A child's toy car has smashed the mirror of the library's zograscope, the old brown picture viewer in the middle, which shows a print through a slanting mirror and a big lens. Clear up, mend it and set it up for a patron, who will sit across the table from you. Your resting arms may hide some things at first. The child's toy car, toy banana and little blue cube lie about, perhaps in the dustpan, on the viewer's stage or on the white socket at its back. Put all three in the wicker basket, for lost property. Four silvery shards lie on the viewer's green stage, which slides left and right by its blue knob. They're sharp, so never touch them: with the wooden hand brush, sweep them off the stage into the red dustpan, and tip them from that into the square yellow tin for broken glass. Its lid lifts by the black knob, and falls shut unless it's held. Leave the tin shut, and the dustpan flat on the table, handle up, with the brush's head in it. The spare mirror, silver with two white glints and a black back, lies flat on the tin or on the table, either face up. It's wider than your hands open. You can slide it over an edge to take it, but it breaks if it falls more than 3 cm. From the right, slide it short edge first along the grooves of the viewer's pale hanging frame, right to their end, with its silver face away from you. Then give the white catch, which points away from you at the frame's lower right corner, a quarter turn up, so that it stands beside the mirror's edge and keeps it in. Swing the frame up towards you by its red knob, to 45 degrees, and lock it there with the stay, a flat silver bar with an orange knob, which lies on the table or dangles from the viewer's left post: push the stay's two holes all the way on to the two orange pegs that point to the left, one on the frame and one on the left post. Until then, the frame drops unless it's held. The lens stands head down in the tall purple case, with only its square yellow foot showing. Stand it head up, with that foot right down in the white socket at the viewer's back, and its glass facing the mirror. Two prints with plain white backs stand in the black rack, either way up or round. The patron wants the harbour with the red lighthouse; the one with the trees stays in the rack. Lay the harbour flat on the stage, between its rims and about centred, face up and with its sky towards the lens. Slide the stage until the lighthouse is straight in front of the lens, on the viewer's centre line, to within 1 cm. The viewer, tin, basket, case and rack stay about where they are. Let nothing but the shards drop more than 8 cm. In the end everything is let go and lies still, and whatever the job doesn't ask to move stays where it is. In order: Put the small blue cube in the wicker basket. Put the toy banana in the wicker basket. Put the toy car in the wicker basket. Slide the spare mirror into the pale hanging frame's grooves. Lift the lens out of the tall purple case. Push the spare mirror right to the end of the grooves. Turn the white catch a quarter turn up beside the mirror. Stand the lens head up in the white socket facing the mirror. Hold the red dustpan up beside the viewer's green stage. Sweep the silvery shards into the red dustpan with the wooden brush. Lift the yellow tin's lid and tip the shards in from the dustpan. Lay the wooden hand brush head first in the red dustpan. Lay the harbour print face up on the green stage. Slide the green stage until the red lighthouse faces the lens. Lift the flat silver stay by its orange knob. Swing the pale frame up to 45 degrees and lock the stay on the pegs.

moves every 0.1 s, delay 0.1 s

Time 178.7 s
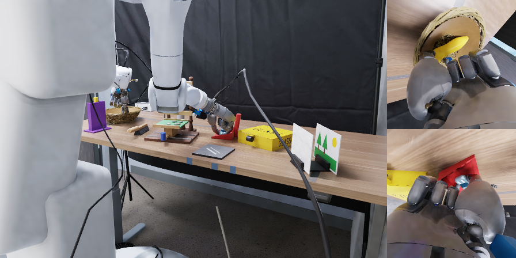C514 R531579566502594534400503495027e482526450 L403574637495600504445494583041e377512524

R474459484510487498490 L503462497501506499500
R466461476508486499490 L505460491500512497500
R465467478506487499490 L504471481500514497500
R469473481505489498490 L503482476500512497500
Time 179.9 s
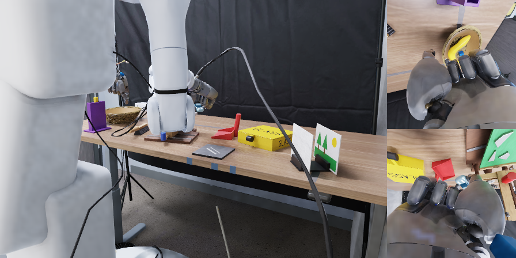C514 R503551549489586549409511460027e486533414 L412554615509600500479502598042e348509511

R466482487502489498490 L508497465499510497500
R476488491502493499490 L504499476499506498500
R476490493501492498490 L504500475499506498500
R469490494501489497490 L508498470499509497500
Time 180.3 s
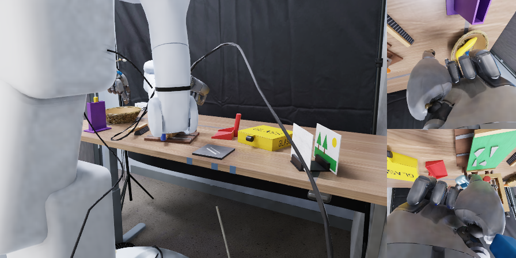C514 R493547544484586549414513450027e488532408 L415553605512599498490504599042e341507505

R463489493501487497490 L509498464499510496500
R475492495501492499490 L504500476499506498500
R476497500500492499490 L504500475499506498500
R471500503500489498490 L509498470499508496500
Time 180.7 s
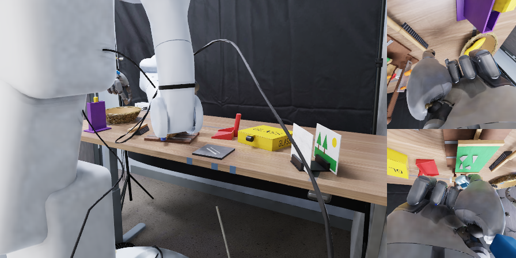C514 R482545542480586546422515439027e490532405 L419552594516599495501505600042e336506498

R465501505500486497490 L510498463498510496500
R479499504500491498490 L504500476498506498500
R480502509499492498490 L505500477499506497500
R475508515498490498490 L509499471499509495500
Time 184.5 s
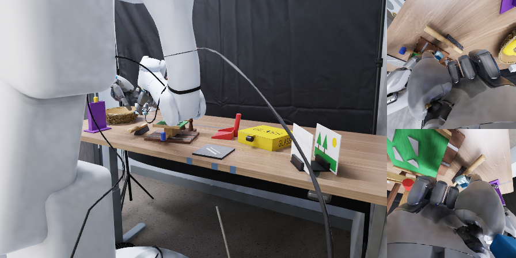C514 R445558558468594514458499409027e492531434 L432555565527594481539508592042e329505483

L506507498
L504504499
L504503499
L504504499
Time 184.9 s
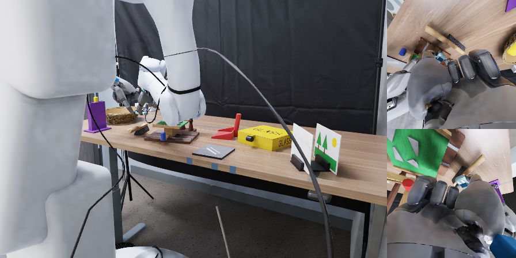C514 R445558558468594513458499409027e492531434 L434557564527594480540508591042e330505484

L505505498
L505504498
L503502499500501500460
L502500500500501500460
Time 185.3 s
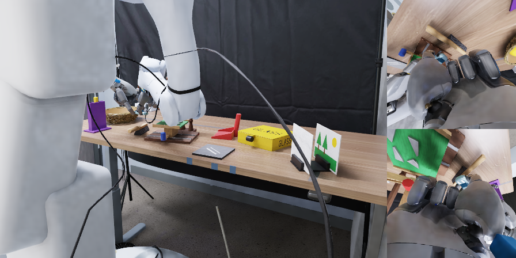C514 R444558558468594513458499409027e492531434 L435559563527594480540508591036e331506484

L501500500500501500474
L501500499500500500474
L501500499500500500474
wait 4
R501500500499500500519
R501500500500500500519
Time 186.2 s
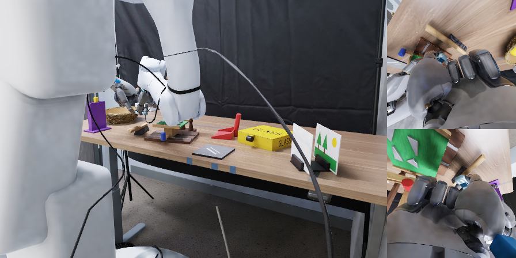C514 R444558558468594513458499409026e492531435 L435559563527594480540508591030e331506484

R501499500500500500517
hold
R499501499
hold
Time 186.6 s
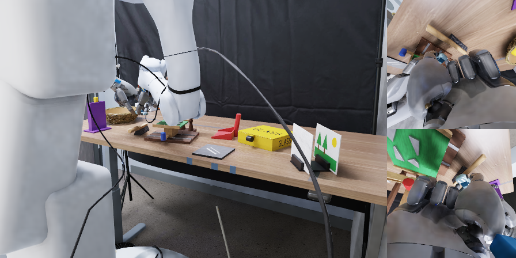C514 R445557559468594513458499409039e492531435 L436559563527594480540508591030e331506484

hold
R510491494
R520481489501500499500
R517484494
R517490488 L489495511501497503490
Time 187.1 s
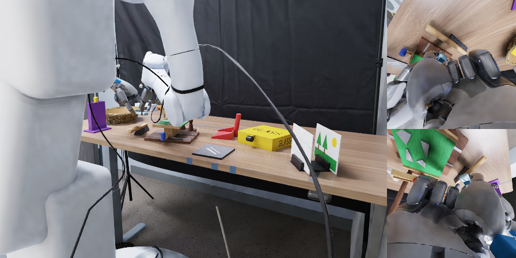C514 R449553556468594514458499409039e495531433 L436559563527594480540508591030e331506484

R521492479501499498500 L480490520502493505490
R528491475501500497500 L475486527503491506490
R518494482 L483490518502495504490
R518498481499500498500 L485493521502496503490
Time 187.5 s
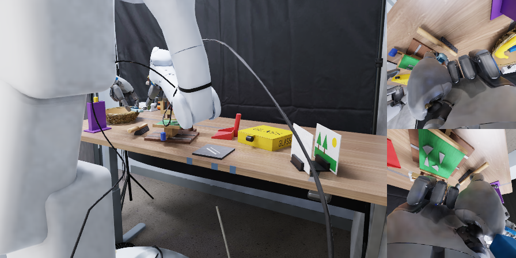C514 R457550549471594515458502409039e501530426 L428556570523596484532508594030e330505486

R522500477498499497500 L484495527502496504490
R529501474498500497500 L481495533502495504490
R521500482 L486495525502496503490
R522503483497501498506 L487496526501496502490
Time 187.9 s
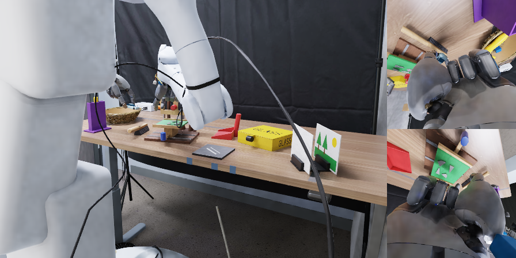C514 R466550541474596513459501409039e508529419 L422554579519597487527508596030e330504490

R526505480496500497506 L486498530501497502490
R532505479496500497500 L483498535501497503490
R524504485497501498500 L488498525501498502490
R525505487497501497500 L489498525501498501490
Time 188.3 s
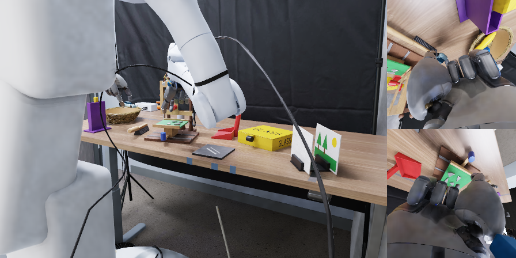C514 R476551534477597508458498409044e514526412 L417553590516598489522507597030e331502495

R528508485496500497500 L488500529501498501490
R535510484495501497500 L484500536501497502490
R526507489497501498500 L489500526
R526507491496501497500 L490500526
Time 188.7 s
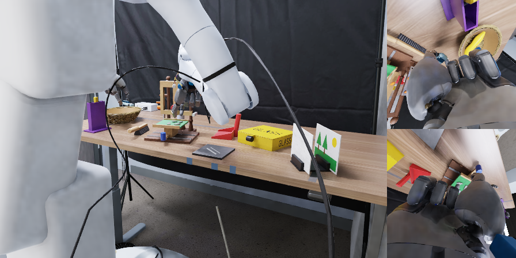C514 R486554529480598503458494410044e520522408 L411553601515598490519507598030e333501501

R530511490495501497500e519486494 L488501529501499501490
R537513489494501497500e521484493 L484501536501497501490
R529508493496501497500 L489500526
R528509496496501497500 L489501526
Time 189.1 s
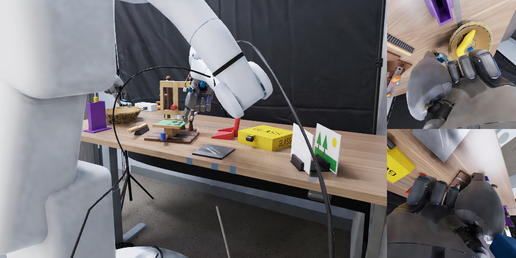C514 R497558525483598497457489410044e525517405 L406554611514599491517506598030e335499507

R529514495494501498500 L488503529500499501490
R537517495493501497500 L484503535500497501490
R528511497496501498500 L489500526
R525516499494501498500 L488501527
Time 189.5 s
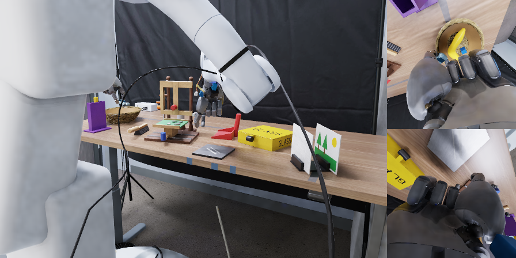C514 R508563523485598489456484412044e529514406 L402555622514599491515507599030e339498513

R524523500491501498500e511493515 L486504530501499500490
R527527500490501498500e513493519 L482506535501497500490
R519517501494501498500 L488503525
R508507501 L489505524500498500490
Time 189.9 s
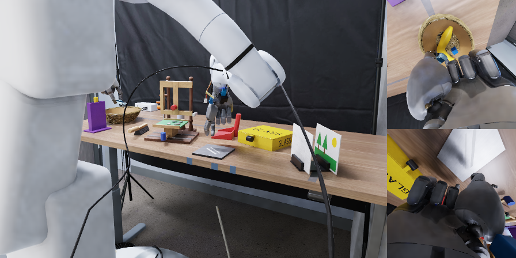C514 R517572522487597479454476415044e533512410 L396557632514599492513506599030e343496520

L487509528500498499490
L483512533499496499490
L489506523499497499490
Re506495502 L494509517500497499490
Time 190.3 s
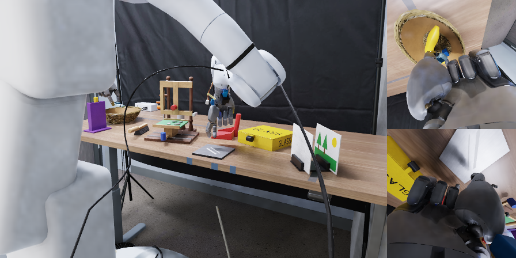C514 R518573522488597478454475415044e533512411 L390562642515599492510507599030e350494527

Re506494502 L494515515500496499490
L493521512499496500490
L495516510499497499490
L497510509500497499490
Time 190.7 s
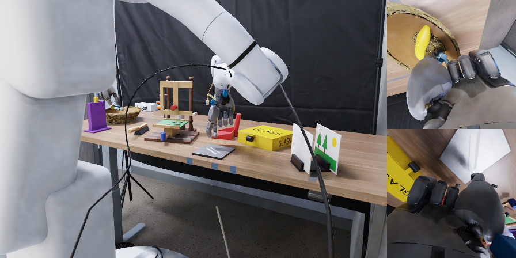C514 R518573522488597478453475415044e534511411 L387567647516598492506507600030e356493532

L498509505
L499509502
L499510500
L500508500
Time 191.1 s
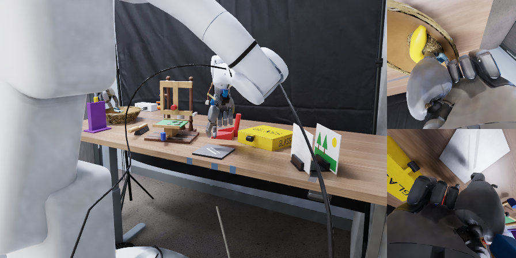C514 R518573523488597478454475415044e535510411 L386571649517598493504507600030e359493534

Re505495501 L500507500
Re506494501 L500508500
L499507500
L500503500
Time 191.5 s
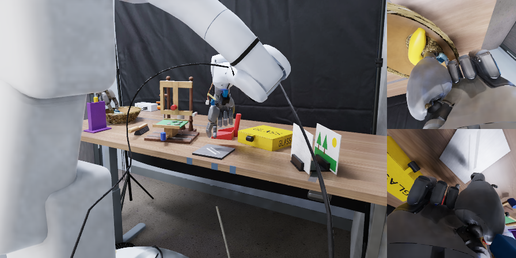C514 R518573523488597478453475415044e536509411 L386574649517598493504507600030e361493535

hold
hold
hold
hold
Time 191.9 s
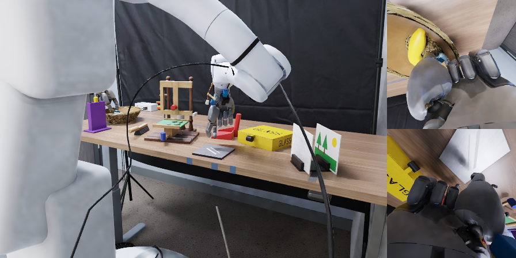C514 R518573523488597478454475415044e536509411 L387574649517598493504507600030e361493535

hold
R501511501 L500501500499500500514
R501522502 L500501500499500500511
R499524498 L499488501500499500511
R496520494 L498475501
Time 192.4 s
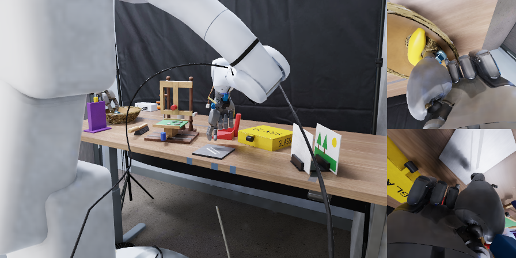C514 R518577523488597478453475415044e535510411 L387574649517598492503508600034e361492535

R494511490 L497467495502504503500
R492506487 L496466487503508506500
R494502489 L497474485503508505500
R495501489 L496480479503507505500
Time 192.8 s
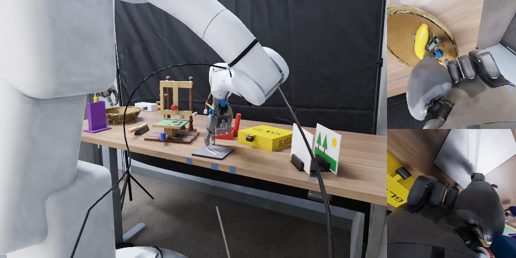C514 R516581520488597478454475415044e534510409 L387561647512599494509505599035e352492530

R495501489 L497482472502506505500
R495501488 L497481469502507505500
R495502488 L496483467502507505500
R495501488 L496484466502506505500
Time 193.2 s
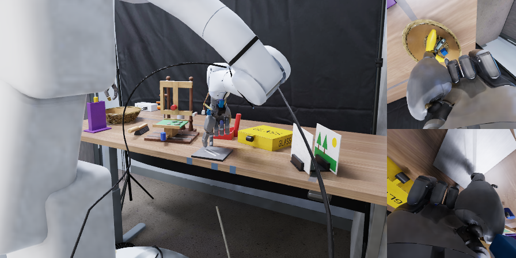C514 R514581516488597478454475415044e534510406 L387553637506600497518502598035e341491522

R494502487 L496486465501505505500
R494502487 L496487465501505505500
R494502487 L496486465502506505500
R495501488 L496486465502506505500
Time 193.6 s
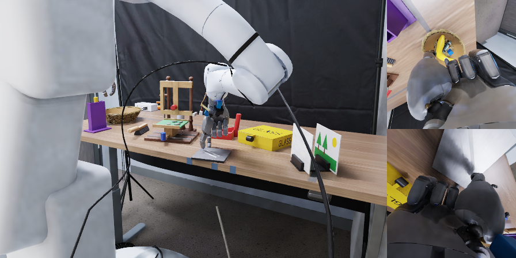C514 R511581512488597478454475415044e534509401 L387545622499600500527501596035e331487511

R495501488 L496488464501505505500
R495501488 L496488464501505504500
R494502487 L497488465502505504500
R494502487 L496489465502506504500
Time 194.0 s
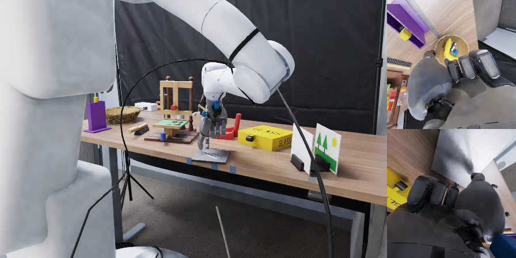C514 R510581508488597478454475415044e534508398 L387540610493600502533501594035e325486502

R494502487 L497490464502507505500
R494502487 L496491464503507505500
R496502492 L495500467504510507500
R499502495 L492510470504513509500
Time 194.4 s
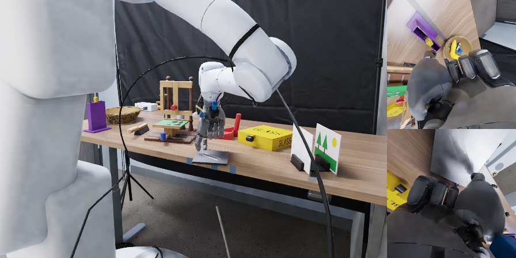C514 R507581504488597478454475415044e533506395 L387537596486599507543499590035e321488493

R501492499 L494510482502508506500
R502483500501499499500 L496505493
R503480499507497496500
R503483495512496493500 L498500501
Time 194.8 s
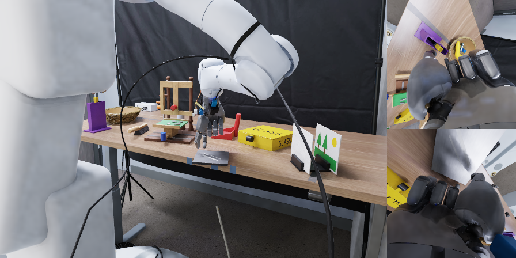C514 R508577504489598481454478414044e534504394 L386539590480597511552501586035e320488487

R501488485513496491500 L499500502
R499489478513496490500 L499500502
R497491472513497489500 L499500502
R494494469513497489500 L499500501
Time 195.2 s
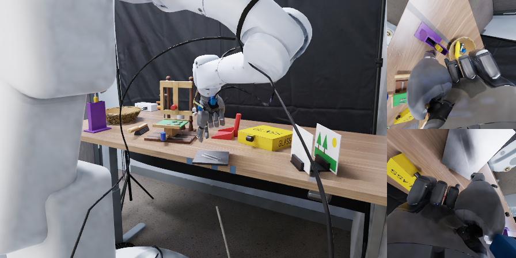C514 R510569501504600502457503410044e535494383 L385539590480597511551500586035e320488487

R490500465512498489500
R489504463511499489500e476492465
R486510461510500490496e466502462
R488514460510502490500
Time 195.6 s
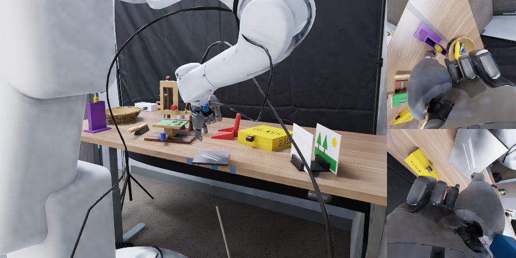C514 R508565492521595524463531412044e530487371 L385539590480597511551500586035e320488487

R487517462510502489500
R486519463510502488500
R486522466510502488500
R486524468510503488500
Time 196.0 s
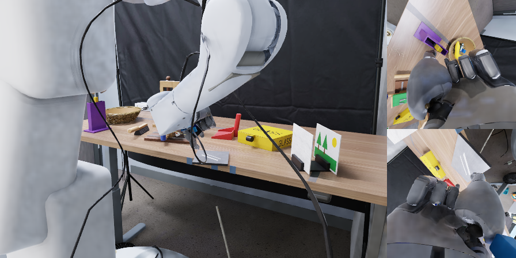C514 R504568480538583541470553421043e514492360 L385539590480597511551500586035e320488487

R488524474510503487500
R490522480509503488500
R493516488506502492500
R495514493505502491500
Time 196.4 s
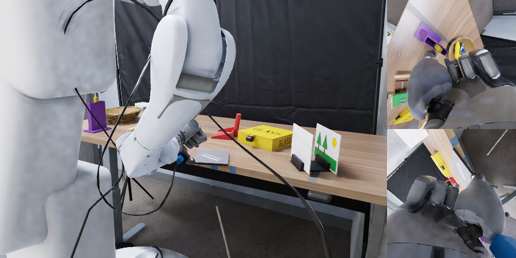C514 R500575471552569550477568431043e497501357 L385539590480597511551500586035e320488487

R498513495506503490500
R497514496506502491500e462519510
R499510498503502495500e470510506
R504508500502503495500
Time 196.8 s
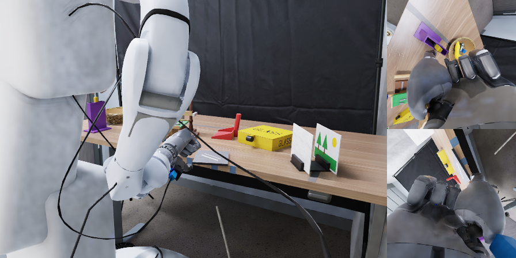C514 R498578470561557555484576437043e485508360 L385539590480597511551500586035e320488487

R504506502503502493500
R504507505504502493500
R504508505504502493500e476515518
R503506505503502494500e477511514
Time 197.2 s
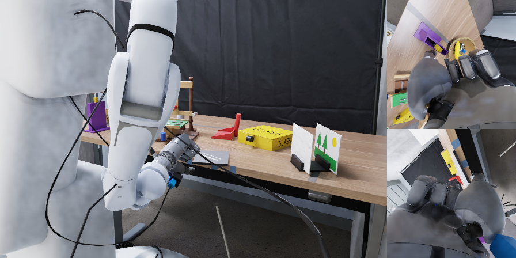C514 R499580471567549556490581442043e479512365 L385539590480597511551500586035e320488487

R504505501501502497500
R503502500
hold
hold
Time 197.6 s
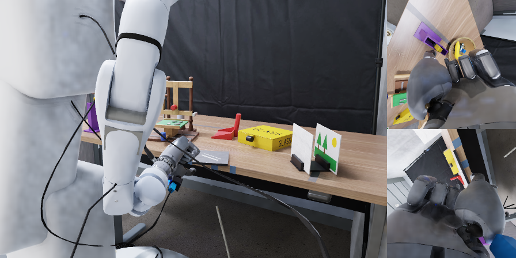C514 R500581471570545556492582444043e474515368 L385539590480597511551500586035e320488487

hold
R505504507
R510507514500500501500
R510505516 L497507500
R508503512 L495513499
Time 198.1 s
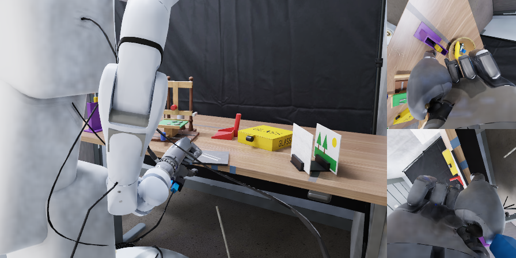C514 R502583474569546556491582444043e475516370 L385539590480597512551500586035e320488487

R505502508 L494516498
R503502506 L496513497
R502502505 L497511498
R502502505 L498510499
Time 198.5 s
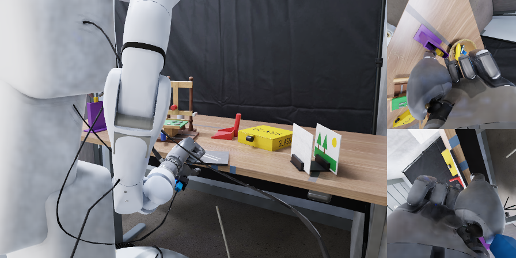C514 R504584477570545556491582444043e475518371 L383544590481597512551500586035e320489486

R502502505e496500501 L498510499
R502501506e496500501 L498509499
R504501504 L499509499
R503502503 L499508499
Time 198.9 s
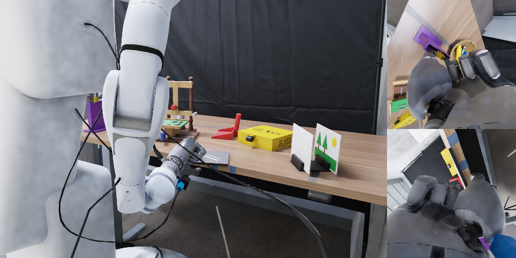C514 R505584480569545556491582444043e475519373 L383547591481597512551500586035e320490485

R501501502499500500460 L499505499500500500463
R500501501499500501460 L500502499500500500463
R499500500500499501487 L500502498499500500492
R499506498499499501492 L500502498499500500492
